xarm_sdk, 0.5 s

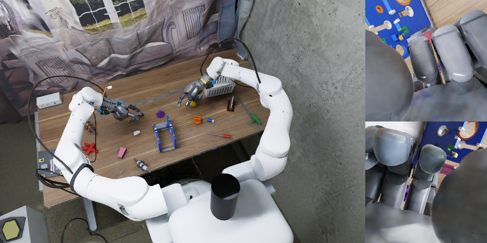R 539 -119 194, -73 51 -46, -60 -14 79, 95, tips -64 -112 231, -66 -225 230, -8 -128 156, 13 -124 144, 20 -139 139. L 539 154 212, -72 -39 -57, 67 -18 -72, 95, tips -70 122 226, -71 233 221, -16 144 139, 0 148 130, 17 150 127. Camera -195 170 1238, 52 -19 -83, -34 -94 0
right.set_servo_cartesian([538.7, -119.1, 193.9, 120.5, 24.1, -111.3])
right.set_gripper_position(850)
right.move_thumb(-64.0, -112.3, 230.8)
right.move_index(-65.6, -224.7, 229.8)
right.move_middle(-8.1, -128.0, 156.0)
right.move_ring(12.7, -124.2, 144.1)
right.move_little(20.2, -139.3, 139.1)
left.set_servo_cartesian([539.5, 154.1, 211.8, -128.7, 23.1, 101.2])
left.set_gripper_position(850)
left.move_thumb(-70.3, 121.6, 225.8)
left.move_index(-70.9, 232.7, 220.9)
left.move_middle(-16.4, 143.7, 138.7)
left.move_ring(0.4, 147.9, 129.8)
left.move_little(17.3, 150.3, 126.6)

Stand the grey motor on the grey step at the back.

right.set_servo_cartesian([543.5, -109.7, 197.6, 121.6, 22.9, -109.3])
left.set_servo_cartesian([539.0, 153.2, 211.7, -128.5, 23.2, 101.3])
